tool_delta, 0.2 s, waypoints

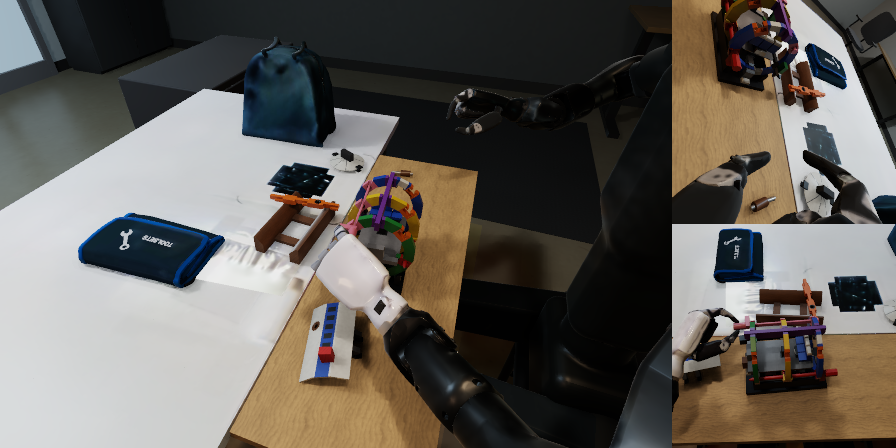R 265 388 828, -78 46 -42, -61 -68 40, 26, tips 9 92 176, 9 139 189, -6 89 119, -24 94 123, -44 99 121. L 22 439 500, -10 34 94, -68 -71 18, 14, tips -13 106 175, -12 145 178, 3 103 116, 23 104 115, 41 111 118. Camera 570, 0 63 77, 100 0 0

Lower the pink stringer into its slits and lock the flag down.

R500500500500500500504t500500500i500499500r500500500 L501498500500500499486t500500500i500500500
